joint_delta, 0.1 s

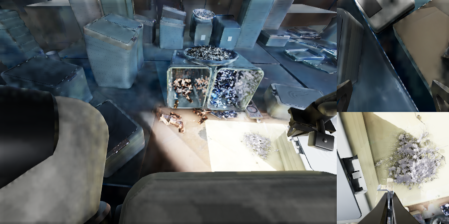R joints -64 98 -71 -111 -41 -54 -44, 314 -381 137, 0 0 -100, 42 91 0, 5. L joints -28 134 -46 -91 51 -89 -99, 194 480 302, -21 -31 -93, -82 58 0, 89. Torso joints 555. Base. Camera 64 61 531, 68 0 -73, -1 -100 -1

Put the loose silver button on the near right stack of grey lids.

R498543483500499505530495 B500500500
